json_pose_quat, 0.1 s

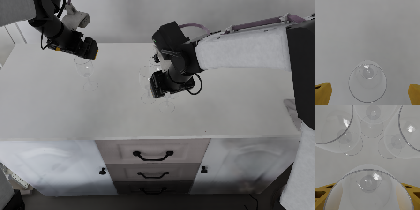R 384 -49 112, 46 16 -88, 34 -94 1, 57. L 497 226 163, 45 -18 -87, -37 -93 0, 83. Camera -80 -5 602, 63 -2 -78, -2 -100 1
{"right": {"position": [0.384, -0.049, 0.112], "rotation": [0.039, -0.954, -0.167, -0.246], "gripper": 0.057}, "left": {"position": [0.497, 0.226, 0.163], "rotation": [0.047, 0.951, -0.180, 0.248], "gripper": 0.083}}

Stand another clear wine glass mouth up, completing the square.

{"right": {"position": [0.383, -0.051, 0.110], "rotation": [0.037, -0.956, -0.161, -0.244], "gripper": 0.051}, "left": {"gripper": 0.084}}
